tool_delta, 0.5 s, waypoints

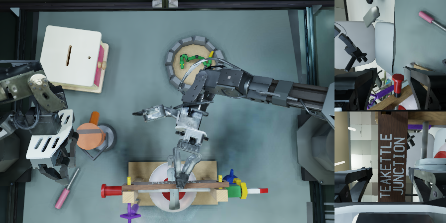R 24 619 -70, -30 -1 -95, -2 100 0, 60. L -208 616 -52, 1 64 -77, -2 77 64, 42. Camera 858, 0 99 12, 100 0 0

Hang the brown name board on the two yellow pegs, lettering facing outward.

R495501460500500501501 L500500500500500500501
